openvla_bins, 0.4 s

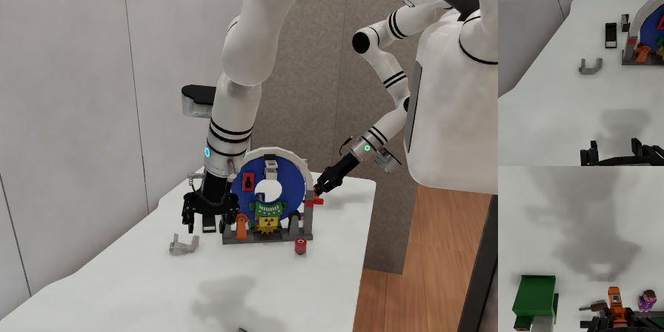R 195 66 1094, -72 67 19, 9 37 -93, 22. L -71 100 658, -22 73 64, 96 5 27, 48. Camera 515, 0 -93 -37

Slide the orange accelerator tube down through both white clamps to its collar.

127 135 131 129 128 127 0 128 128 128 128 128 128 196
